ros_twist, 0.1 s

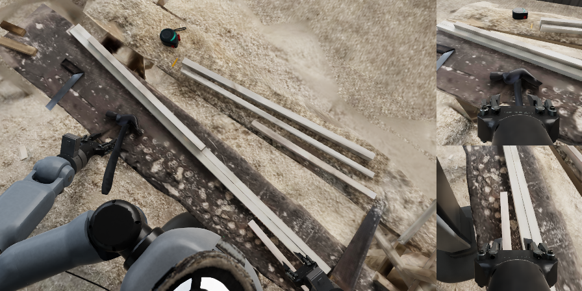R 203 -193 75, 11 44 -89, 97 -25 0, 46. L 122 561 85, 57 21 -79, 35 -94 0, 61. Camera 123 46 1211, 20 16 -97, 63 -77 0

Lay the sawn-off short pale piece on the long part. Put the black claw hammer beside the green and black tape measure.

right_twist: {linear: {x: -0.008, y: 0.009, z: -0.016}, angular: {x: -0.09, y: 0.00, z: 0.16}}
right_gripper: {position: 0.045}
left_twist: {linear: {x: -0.038, y: -0.006, z: -0.002}, angular: {x: 0.00, y: 0.00, z: 0.00}}
left_gripper: {position: 0.060}
